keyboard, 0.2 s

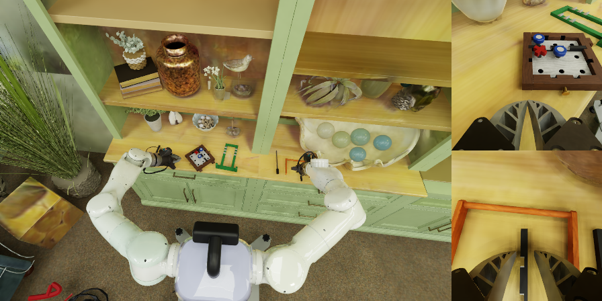R 440 1209 652, 1 87 50, 100 0 -3, 20. L -259 1183 704, 59 66 46, 62 -1 -78, 0. Camera 1222, 1 84 54, 100 -1 0

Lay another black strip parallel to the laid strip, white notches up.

R> d1 f1 s1 x20
